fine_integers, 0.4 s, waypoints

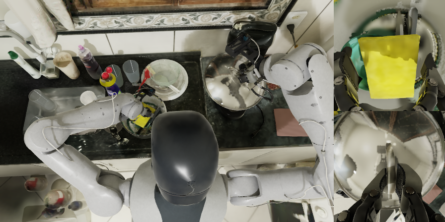R 370 -237 457, 45 22 -87, 57 -82 9, 13. L 393 133 76, 27 -19 -94, -58 -82 0, 96. Camera 1 28 1105, 35 -1 -94, -4 -100 -1
37012,-23687,45749,-28187,-9214,-7846,1342,39328,13300,7616,28583,-9066,4932,9598

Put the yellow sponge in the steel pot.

37008,-23687,45744,-28186,-9215,-7851,0,38863,15001,16411,28574,-8935,5118,9570
